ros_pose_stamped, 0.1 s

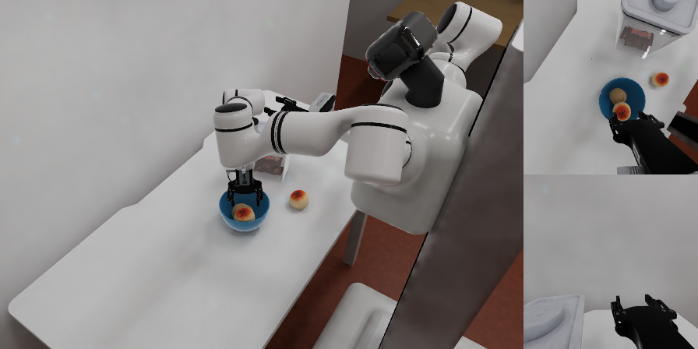R 505 -290 155, 100 -1 -3, -1 -100 6, 62. L 350 94 122, 0 0 -100, -81 -58 1, 61. Camera -136 744 1006, 40 -60 -70, -83 -56 0
right_pose: {position: {x: 0.5054, y: -0.2897, z: 0.1548}, orientation: {x: 0.718, y: 0.016, z: 0.696, w: 0.026}}
right_gripper: {position: 0.0620}
left_pose: {position: {x: 0.3501, y: 0.0943, z: 0.1225}, orientation: {x: 0.889, y: -0.458, z: -0.001, w: 0.003}}
left_gripper: {position: 0.0613}

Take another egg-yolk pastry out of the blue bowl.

left_pose: {position: {x: 0.3525, y: 0.1011, z: 0.1204}, orientation: {x: 0.885, y: -0.465, z: -0.001, w: -0.001}}
left_gripper: {position: 0.0620}
